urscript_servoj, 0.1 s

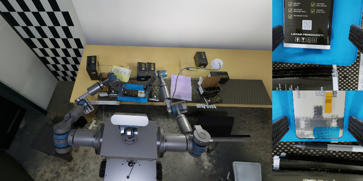R joints 155 -97 -106 -40 21 102 -70, 536 -106 10, 0 17 -99, 100 -3 0, 82. L joints -134 -88 146 -82 -41 91 32, 523 107 43, 8 -23 -97, -100 -1 -8, 88. Camera -129 -25 1307, 48 1 -88, 5 -100 2
servoj([2.7044, -1.6907, -1.8421, -0.7041, 0.3679, 1.7772, -1.2180]) # right
rq_move(30) # right
servoj([-2.3388, -1.5325, 2.5558, -1.4242, -0.7174, 1.5841, 0.5616]) # left
rq_move(16) # left

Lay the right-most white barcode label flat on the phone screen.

rq_move(24) # right
servoj([-2.2834, -1.5281, 2.5834, -1.5436, -0.6138, 1.6384, 0.4577]) # left
rq_move(42) # left
